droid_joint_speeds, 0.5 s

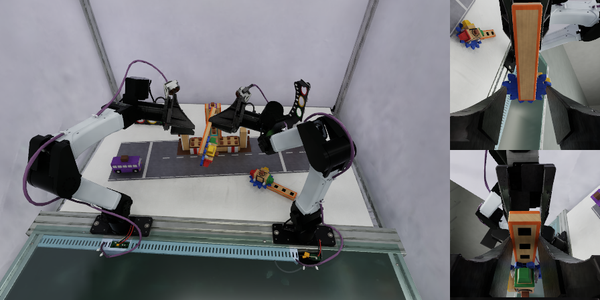R joints 29 87 40 73 -54 81, 228 3 298, 7 96 26, 52 19 -84, 31. L joints -19 64 55 -16 65 -34, 195 70 291, 6 -98 -18, -52 -19 83, 53. Camera -459 -83 819, 72 5 -69, 6 -100 -1

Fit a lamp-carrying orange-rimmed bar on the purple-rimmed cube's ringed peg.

[0.00, 0.00, 0.00, 0.00, 0.00, 0.00, 1.00, -0.13, 0.04, -0.04, 0.17, -0.12, -0.11, 0.39]
